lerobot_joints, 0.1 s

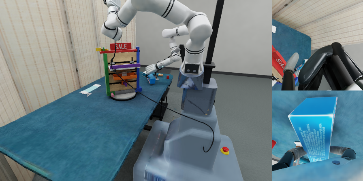R joints 56 -82 -25 -106 -27 84 -73, 356 -373 58, 7 -52 -85, 90 40 -17, 46, tips -3 91 128, -14 129 152, -15 87 76, -34 79 72, -51 80 66. L joints -76 -53 -4 -77 79 85 5, 509 47 583, 55 -72 -41, -3 -51 86, 87, tips 6 71 142, 17 149 151, 21 87 84, 37 78 73, 54 80 67. Camera 1 906 486, 34 -85 -40, -93 -37 -1
{"right_j1.pos": 55.7, "right_j2.pos": -82.0, "right_j3.pos": -24.6, "right_j4.pos": -106.3, "right_j5.pos": -27.5, "right_j6.pos": 84.2, "right_j7.pos": -73.1, "right_grip.pos": 44, "right_thumb_x.pos": -3.3, "right_thumb_y.pos": 90.7, "right_thumb_z.pos": 127.6, "right_index_x.pos": -14.2, "right_index_y.pos": 128.8, "right_index_z.pos": 152.3, "right_middle_x.pos": -15.4, "right_middle_y.pos": 86.8, "right_middle_z.pos": 76.4, "right_ring_x.pos": -34.2, "right_ring_y.pos": 78.7, "right_ring_z.pos": 72.5, "right_little_x.pos": -51.4, "right_little_y.pos": 80.2, "right_little_z.pos": 66.2, "left_j1.pos": -76.2, "left_j2.pos": -53.3, "left_j3.pos": -4.4, "left_j4.pos": -77.1, "left_j5.pos": 79.2, "left_j6.pos": 84.7, "left_j7.pos": 4.7, "left_grip.pos": 84, "left_thumb_x.pos": 5.7, "left_thumb_y.pos": 71.1, "left_thumb_z.pos": 142.2, "left_index_x.pos": 17.3, "left_index_y.pos": 149.1, "left_index_z.pos": 150.8, "left_middle_x.pos": 21.2, "left_middle_y.pos": 86.7, "left_middle_z.pos": 83.7, "left_ring_x.pos": 37.0, "left_ring_y.pos": 77.6, "left_ring_z.pos": 72.6, "left_little_x.pos": 54.4, "left_little_y.pos": 80.3, "left_little_z.pos": 67.3}

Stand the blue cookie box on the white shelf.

{"right_j1.pos": 57.8, "right_j2.pos": -76.9, "right_j3.pos": -25.1, "right_j4.pos": -112.8, "right_j5.pos": -27.6, "right_j6.pos": 85.5, "right_j7.pos": -73.7, "right_grip.pos": 0, "right_thumb_x.pos": -3.3, "right_thumb_y.pos": 90.6, "right_thumb_z.pos": 127.6, "right_index_x.pos": -14.3, "right_index_y.pos": 128.2, "right_index_z.pos": 152.2, "right_middle_x.pos": -15.4, "right_middle_y.pos": 86.8, "right_middle_z.pos": 76.4, "right_ring_x.pos": -34.2, "right_ring_y.pos": 78.7, "right_ring_z.pos": 72.5, "right_little_x.pos": -51.4, "right_little_y.pos": 80.2, "right_little_z.pos": 66.2, "left_j1.pos": -76.2, "left_j2.pos": -53.3, "left_j3.pos": -4.4, "left_j4.pos": -77.1, "left_j5.pos": 79.3, "left_j6.pos": 84.7, "left_j7.pos": 4.7, "left_grip.pos": 85, "left_thumb_x.pos": 5.6, "left_thumb_y.pos": 71.8, "left_thumb_z.pos": 141.8, "left_index_x.pos": 17.4, "left_index_y.pos": 148.6, "left_index_z.pos": 150.8, "left_middle_x.pos": 21.2, "left_middle_y.pos": 86.7, "left_middle_z.pos": 83.7, "left_ring_x.pos": 37.0, "left_ring_y.pos": 77.7, "left_ring_z.pos": 72.5, "left_little_x.pos": 54.3, "left_little_y.pos": 80.3, "left_little_z.pos": 67.3}
